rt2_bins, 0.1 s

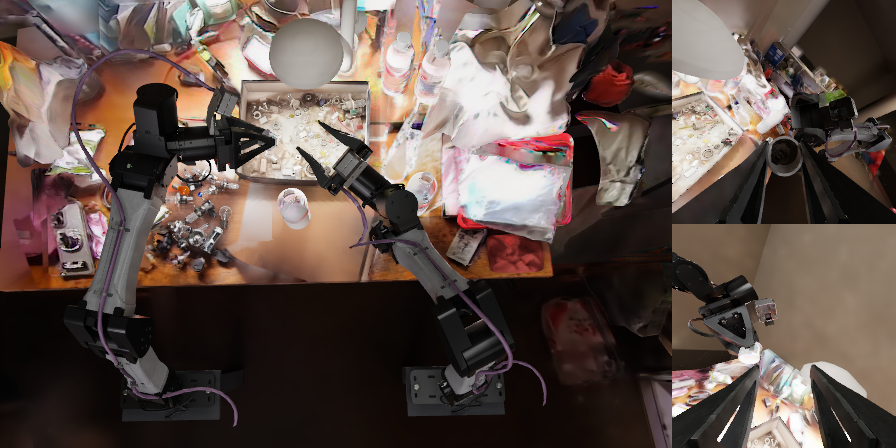R 434 -20 376, 54 75 39, 68 -66 31, 52. L 437 64 377, 17 -95 -27, -68 -31 66, 31. Camera 83 -57 1254, 22 0 -97, -2 -100 0

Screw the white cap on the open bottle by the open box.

0 129 131 128 128 125 130 107 130 127 131 126 129 128 255
